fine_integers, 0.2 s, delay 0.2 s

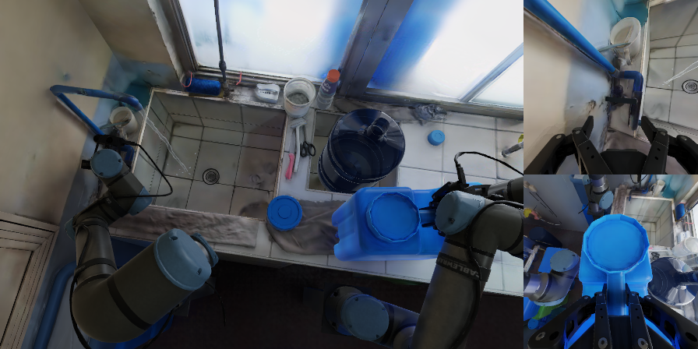R 256 -394 413, -6 42 -90, 99 14 0, 33. L 367 554 135, 21 42 -88, 10 -91 -41, 88. Camera 69 -9 1245, 29 3 -96, 11 -99 0
25616,-39372,41277,-18234,-20996,-4072,3339,36709,55377,13539,-26912,-765,-3214,8760

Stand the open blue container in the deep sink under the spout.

26002,-30052,47887,-18614,-20711,-4134,19,36716,55383,13541,-26910,-761,-3206,8735
